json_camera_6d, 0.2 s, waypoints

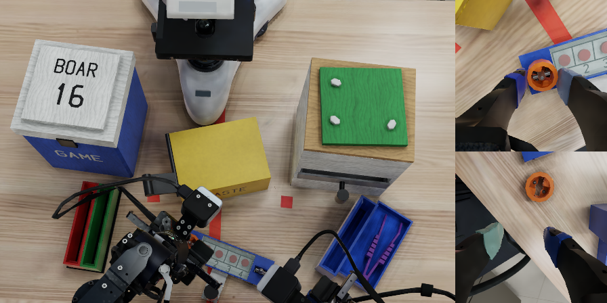R 104 241 830, -21 16 96, 62 -74 26, 40. L -59 142 876, 22 6 97, 78 59 -21, 28. Camera 903, 0 -33 -94
{"right": {"position": [0.104, 0.241, 0.830], "rotation": [-0.754, -0.654, -0.057, 0.622, -0.739, 0.260], "gripper": 0.040}, "left": {"position": [-0.059, 0.142, 0.876], "rotation": [0.588, -0.804, -0.090, 0.777, 0.592, -0.213], "gripper": 0.028}}

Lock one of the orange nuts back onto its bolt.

{"right": {"position": [0.105, 0.241, 0.830], "rotation": [-0.754, -0.654, -0.057, 0.621, -0.739, 0.260], "gripper": 0.040}, "left": {"position": [-0.060, 0.141, 0.875], "rotation": [0.708, -0.695, -0.122, 0.656, 0.712, -0.249], "gripper": 0.000}}
